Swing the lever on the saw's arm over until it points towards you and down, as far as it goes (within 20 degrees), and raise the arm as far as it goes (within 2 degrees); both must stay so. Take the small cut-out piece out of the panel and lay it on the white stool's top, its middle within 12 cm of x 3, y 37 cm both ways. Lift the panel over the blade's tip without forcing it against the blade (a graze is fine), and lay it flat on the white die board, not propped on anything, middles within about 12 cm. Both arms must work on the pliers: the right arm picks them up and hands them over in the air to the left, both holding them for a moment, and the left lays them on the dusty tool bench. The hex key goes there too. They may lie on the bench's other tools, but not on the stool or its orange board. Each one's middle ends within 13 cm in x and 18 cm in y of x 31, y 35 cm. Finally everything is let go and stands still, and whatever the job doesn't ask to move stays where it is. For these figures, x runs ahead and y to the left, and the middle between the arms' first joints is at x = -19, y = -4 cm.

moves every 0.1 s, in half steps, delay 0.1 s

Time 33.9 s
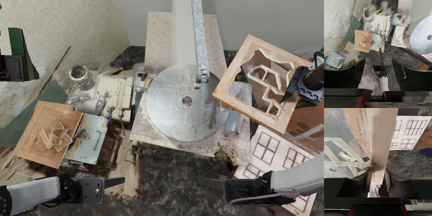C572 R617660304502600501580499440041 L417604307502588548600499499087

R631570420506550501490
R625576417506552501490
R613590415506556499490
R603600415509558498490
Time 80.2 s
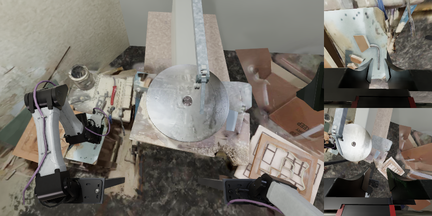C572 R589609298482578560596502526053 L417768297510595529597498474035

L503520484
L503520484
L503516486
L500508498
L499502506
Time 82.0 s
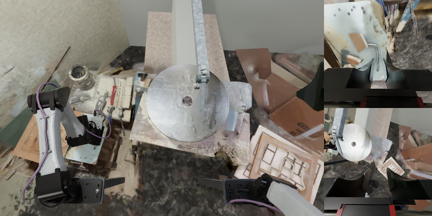C572 R589609298482578560596502526053 L417771295510595529597498474027

L499502504500500500473
L500502502500500500473
L500502502500500500489
L498502502500500502493
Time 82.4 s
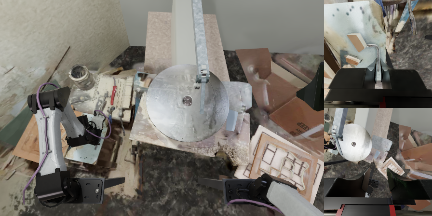C572 R589609298482578560596502526053 L417771295511595530597497474008

L498502500500500502493
L498502500500500502493
L498478500
L498454500
L494428517502498502493
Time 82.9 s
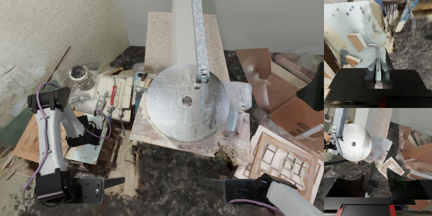C572 R589609298482578560596502526053 L418771294511595529597497474008

L492402539504496501493
L482416600508492502493
L476442636506486499493
L476470650500480498493
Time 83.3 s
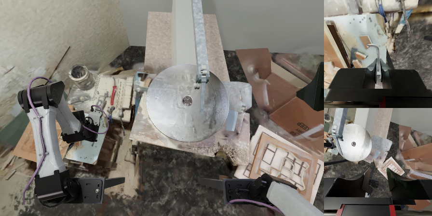C572 R589609298482578560596502526053 L415760305509594532597499475008

L476480650495476495493
L477488642491474494493
L480496639489474494493
L483530621487480493493
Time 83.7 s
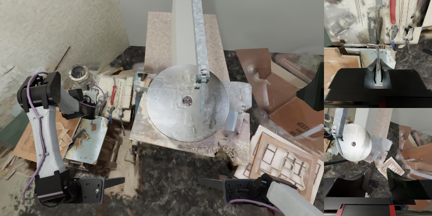C572 R589609298482578560596502526053 L408758337505592540599502484008

L492570590481484492493
L501602533473488492493
L508612500471490492493
L513590478475492493493
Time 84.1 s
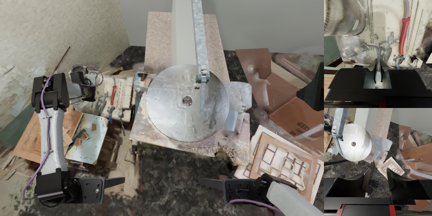C572 R589609298482578560596502526053 L404771355504592539599501488008

L513568478483494494493
L510540482489494496493
L507524495495494497493
L505508503496494497493
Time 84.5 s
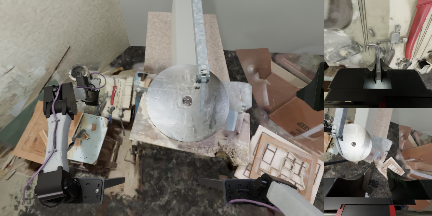C572 R589609298482578560596502526053 L405782351505594533599499489008

L505500505498496498493
L506500501
L507500497496496497493
L507500497496496497493
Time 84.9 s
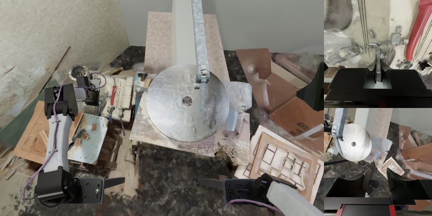C572 R589609298482578560596502526053 L405782352504594533599499489008

L507500497496496497493
L506500499
L506500499
hold
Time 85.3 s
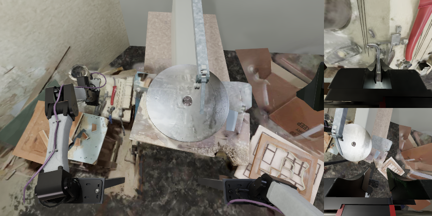C572 R589609298482578560596502526053 L406782352505595532600498490008

hold
hold
hold
hold
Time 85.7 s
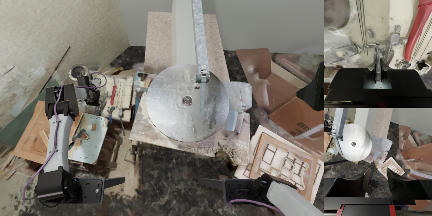C572 R589609298482578560596502526053 L406782352505595531600498491008

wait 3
L498498502502500500519
L498498500502500500519
L500498500502500500515
hold
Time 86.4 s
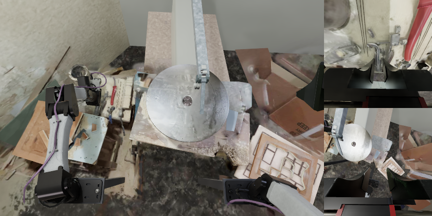C572 R589609298482578560596502526053 L406782352505595531600498491025

hold
hold
L498476500
L498452498
